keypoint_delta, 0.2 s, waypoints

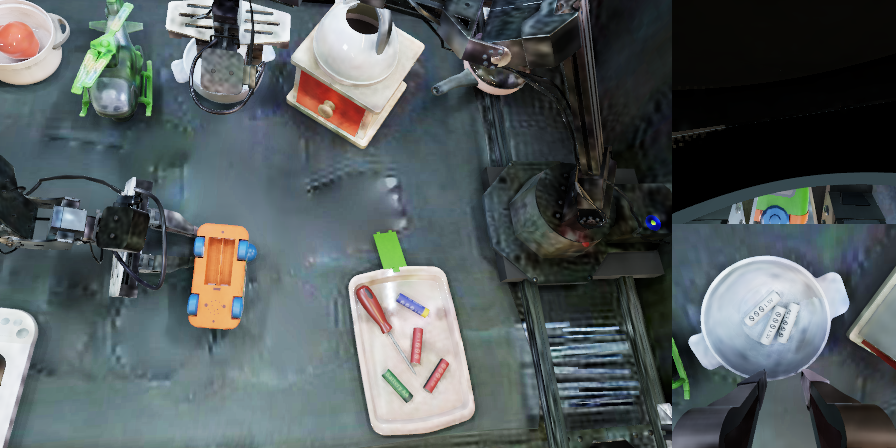R -42 620 462, 2 100 0, 100 -2 -1, 27. L -71 699 214, 91 41 2, 5 -16 99, 22. Camera 713, 16 92 35, 99 -17 0

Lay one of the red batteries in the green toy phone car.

R530502458509502502517496490 L500500500500503479502497521
